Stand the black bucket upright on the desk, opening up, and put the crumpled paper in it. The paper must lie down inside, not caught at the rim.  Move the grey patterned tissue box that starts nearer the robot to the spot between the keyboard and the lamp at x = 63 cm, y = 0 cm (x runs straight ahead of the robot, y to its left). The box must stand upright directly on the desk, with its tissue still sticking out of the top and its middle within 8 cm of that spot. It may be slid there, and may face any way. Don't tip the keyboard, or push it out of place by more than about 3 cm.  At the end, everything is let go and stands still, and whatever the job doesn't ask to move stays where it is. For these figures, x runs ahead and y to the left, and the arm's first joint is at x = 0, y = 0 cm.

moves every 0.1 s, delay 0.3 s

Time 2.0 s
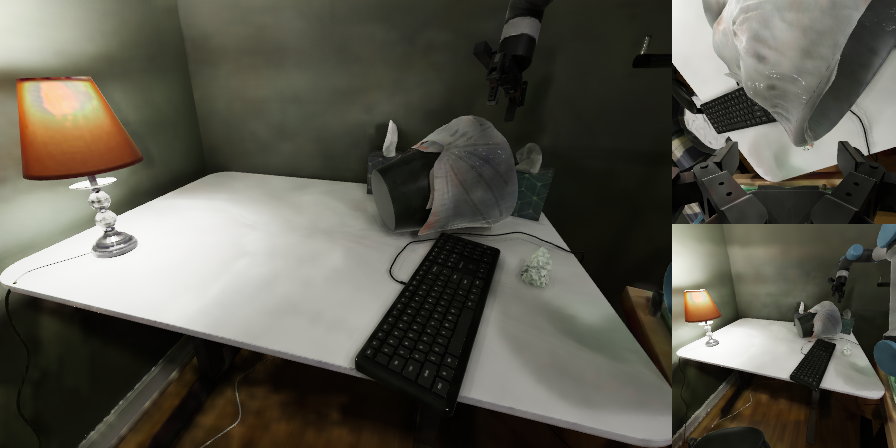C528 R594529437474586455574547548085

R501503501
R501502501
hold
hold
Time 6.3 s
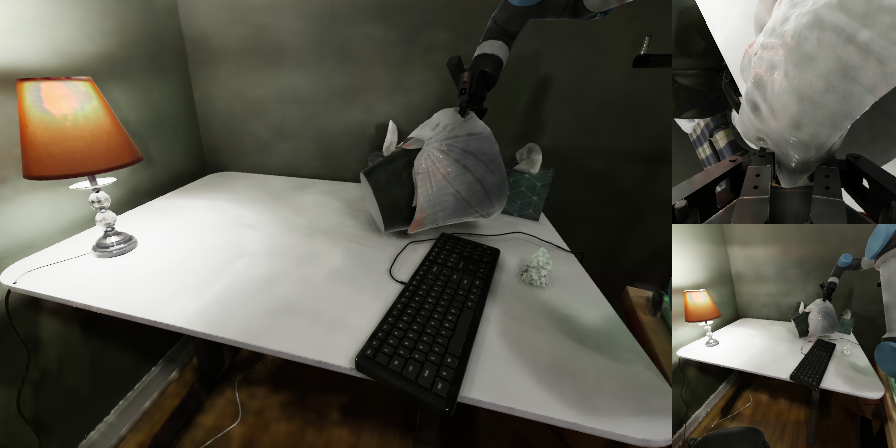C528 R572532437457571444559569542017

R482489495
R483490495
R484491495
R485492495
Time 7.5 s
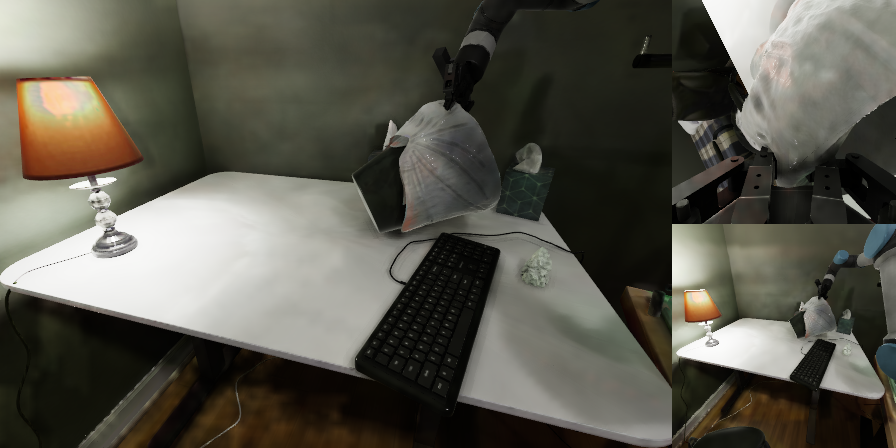C528 R562528434457571444559569542015

R493494497
R493494497
R494494498
R494494498
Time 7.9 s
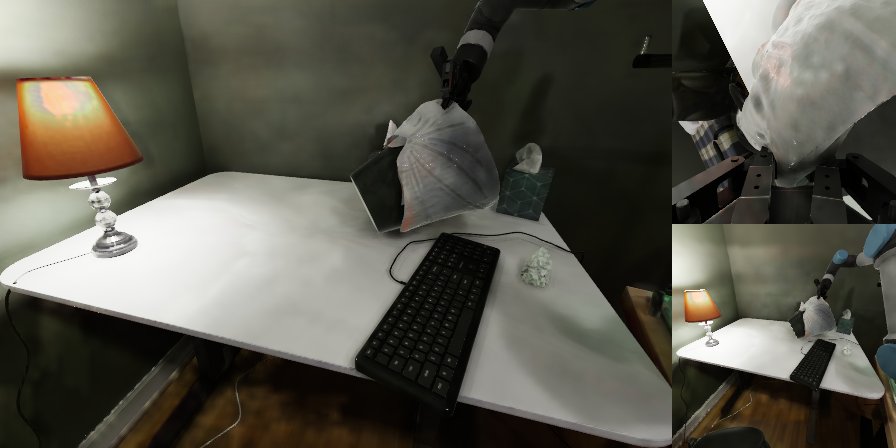C528 R560527434457571444559569542015

R494494498
R494495498
R494495498
R494495498
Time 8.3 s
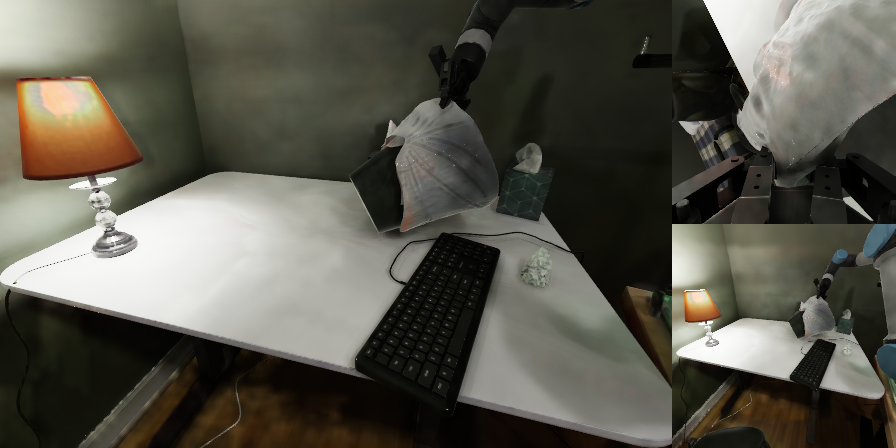C528 R559527434457571444559569542015

R494495498
R494495498
R494495497
R495495498
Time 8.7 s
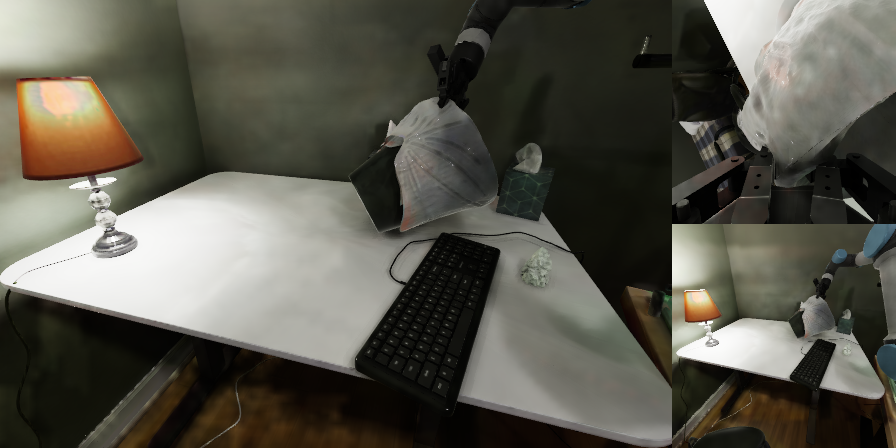C528 R559527434457571444559569542015

R496495498
R497496498
R497496498
R498496498
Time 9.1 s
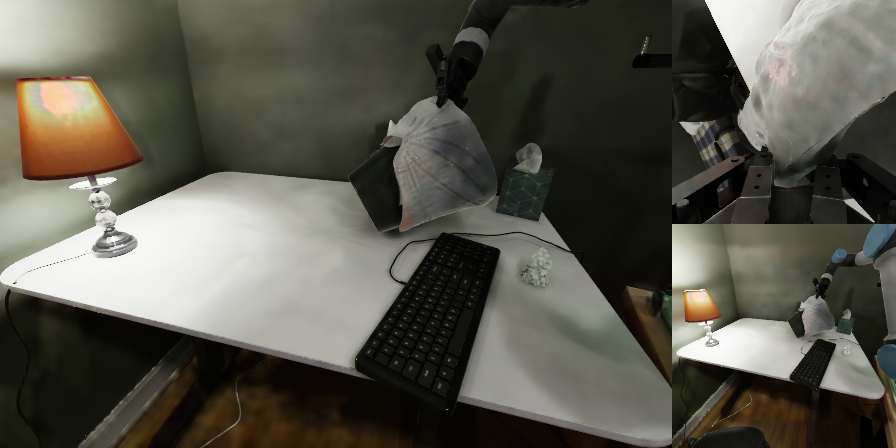C528 R558526433457571444559569542015

R498496499
R499497499
hold
hold
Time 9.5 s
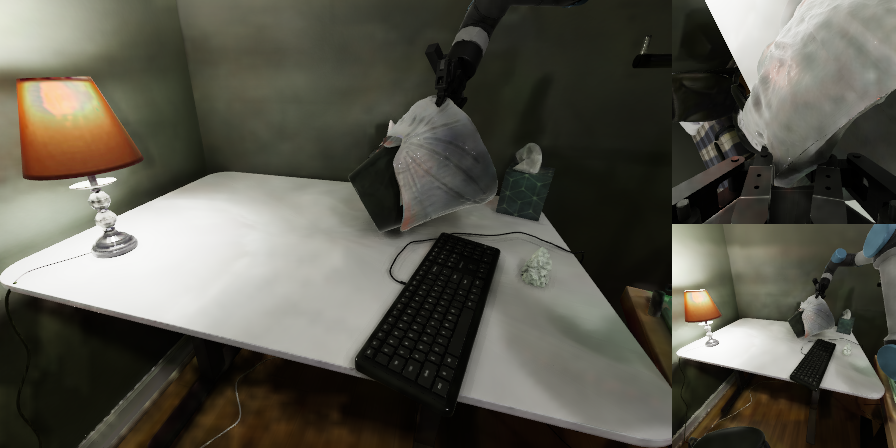C528 R557526433457571444559569543015

hold
hold
hold
R500501500500500500514
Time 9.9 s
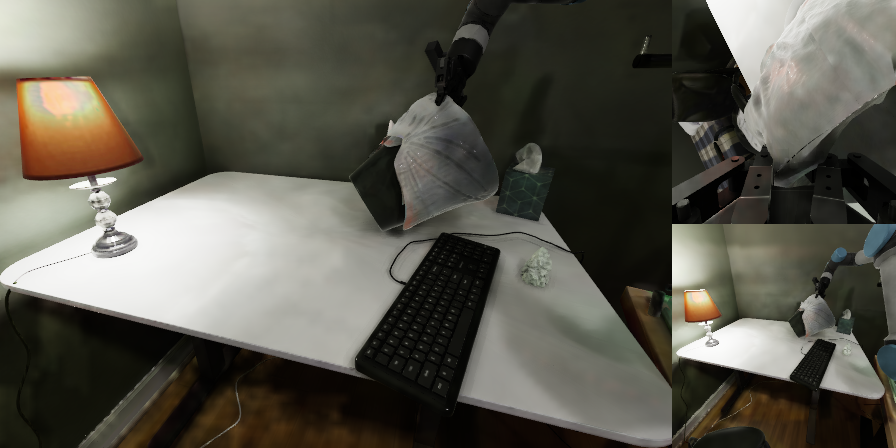C528 R557525433457572445559568543015

hold
hold
hold
R500501500499500500480
R500501500499500500472
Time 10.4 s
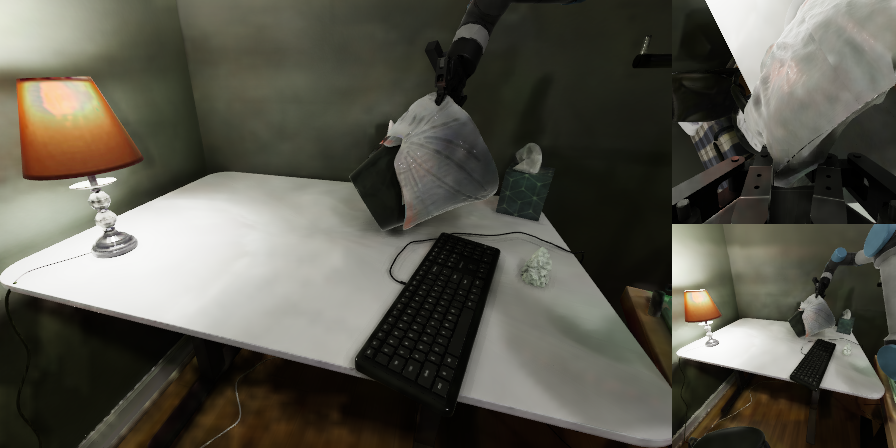C528 R557525433457572445559568543020

R500501500499500500472
R500501500500500500472
R497497500500500500485
R495494500500500500487
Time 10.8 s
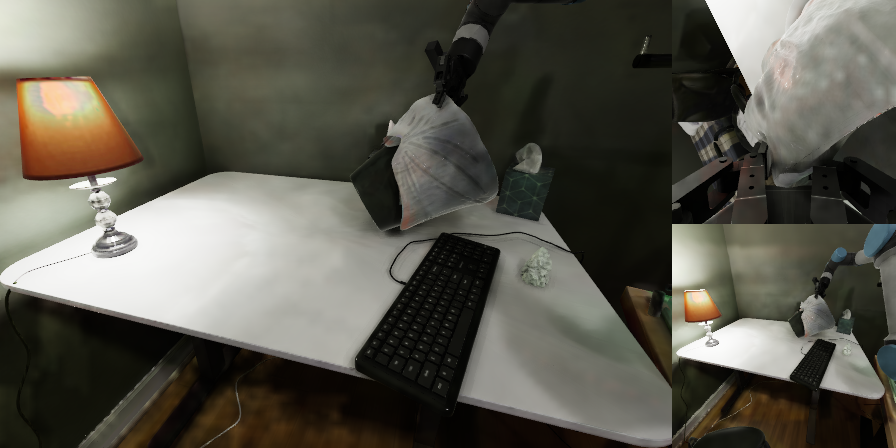C528 R557525433457571444559568543016

R492490499500500500487
R490487498500500500487
R492489499
R494492499
